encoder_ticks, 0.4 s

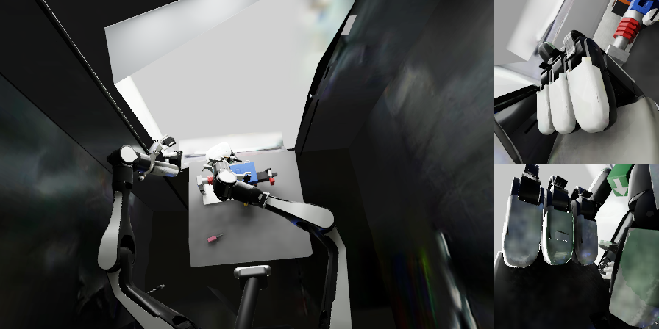R joints 7 -109 91 -53 -60 -11, 522 103 197, -8 45 -89, -99 -13 2, 17, tips 47 90 68, 52 50 74, 23 78 2, 36 76 -13, 48 75 -28. L joints -16 -72 115 156 -91 72, 607 283 248, 84 8 -54, -41 -57 -71, 52, tips 29 -115 67, 35 -41 73, 9 -85 -1, 27 -83 -16, 40 -82 -29. Camera 74 8 1189, 43 0 -90, -4 -100 -2
2124,808,3086,1444,1360,1925,17,47,90,68,52,50,74,23,78,2,36,76,-13,48,75,-28,1870,1229,3359,3825,1008,2864,52,29,-115,67,35,-41,73,9,-85,-1,27,-83,-16,40,-82,-29

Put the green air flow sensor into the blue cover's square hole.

2114,810,3086,1436,1367,1932,0,47,90,68,52,50,74,23,78,2,36,76,-13,48,75,-28,1870,1229,3359,3825,1008,2864,58,29,-114,67,35,-42,73,9,-85,-1,27,-83,-16,40,-82,-29
